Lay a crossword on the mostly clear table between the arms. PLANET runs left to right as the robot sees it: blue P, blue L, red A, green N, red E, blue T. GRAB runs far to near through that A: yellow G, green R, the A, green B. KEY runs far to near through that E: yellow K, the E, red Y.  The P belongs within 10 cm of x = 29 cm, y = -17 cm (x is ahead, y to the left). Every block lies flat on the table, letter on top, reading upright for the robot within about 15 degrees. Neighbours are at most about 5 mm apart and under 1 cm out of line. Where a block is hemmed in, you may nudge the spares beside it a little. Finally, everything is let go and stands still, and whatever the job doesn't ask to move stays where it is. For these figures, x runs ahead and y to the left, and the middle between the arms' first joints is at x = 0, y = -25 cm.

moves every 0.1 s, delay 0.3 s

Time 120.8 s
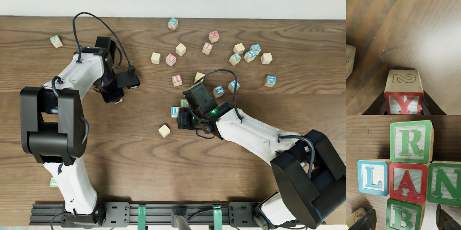C571 R509694307468592524595532504053 L449695329499600502542502409029

R500478500503500502500 L500470501505500499490
R500466500506500504500 L500454502509500499490
R498455502509500506500 L501441505514500499490
R505458506503506504500 L501452506513500499490
R513468509495512501500 L500471503508500499490
R523479518492518501500 L510484496502493498490
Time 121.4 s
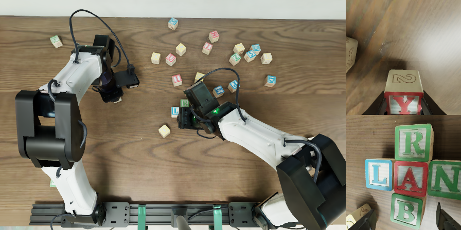C571 R509687308466590527594534505053 L449687329500600507542506410029

R528485524491520501500 L520484492499486497490
R523495517492515500500 L520483494500486497490
R520501513492513500500 L530483495503485497490
R519502510492512500500 L536483495504484497490
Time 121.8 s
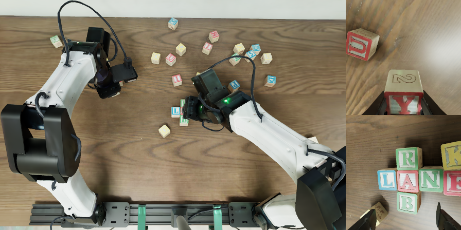C571 R516678313470592526594533489053 L450681328500600509547508412029

R522500514492514499500 L543483491503482497490
R516500510494511500500 L531486492503485497490
R515500510495511499500 L529488490502484498490
R519501510493512499500 L531489487501483498490
